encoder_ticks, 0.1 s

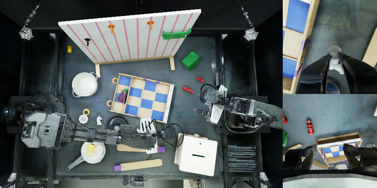R joints -16 -51 65 1 41 7, 55 -265 132, 15 54 -83, -92 37 8, 59. L joints -10 35 -17 3 67 -22, -80 -41 49, 4 -9 -100, -98 -18 -2, 12. Camera 15 -2 855, 11 -1 -99, 0 -100 1
1864,1466,2790,2059,2511,2132,59,1938,2443,1854,2085,2812,1795,12

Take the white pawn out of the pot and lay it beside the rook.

1864,1466,2790,2059,2511,2132,59,1932,2445,1824,2084,2817,1795,0
